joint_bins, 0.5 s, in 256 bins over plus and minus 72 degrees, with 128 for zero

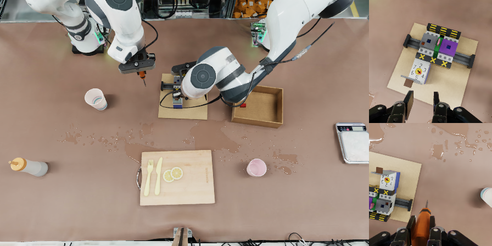R joints 41 -4 4 -124 0 118 35, 354 -157 282, -3 -3 -100, 21 -98 3, 22. L joints -7 39 -48 -90 10 112 113, 424 29 199, -31 -14 -94, -27 96 -5, 30. Camera 860 27 1056, -34 -1 -94, 0 100 -1

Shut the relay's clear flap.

122 110 125 110 129 129 154 1 114 141 131 151 137 112 138 91
